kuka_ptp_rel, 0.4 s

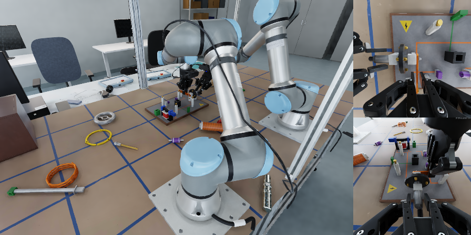R joints 76 -65 109 -121 -47 -111, 568 -189 66, -2 71 -71, 100 2 -1, 35. L joints -118 -135 -67 -68 91 150, 613 -105 68, 0 0 -100, -3 100 0, 17. Camera -235 641 579, 66 -52 -54, -63 -78 -1

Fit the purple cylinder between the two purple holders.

R: PTP_REL {A1 -1.31, A2 -1.34, A3 -0.84, A4 3.31, A5 -0.33, A6 -1.71}
R: GRIP(34.5)
L: PTP_REL {A1 -0.01, A2 0.91, A3 1.12, A4 -2.04, A5 0.00, A6 -0.01}
L: GRIP(17.8)
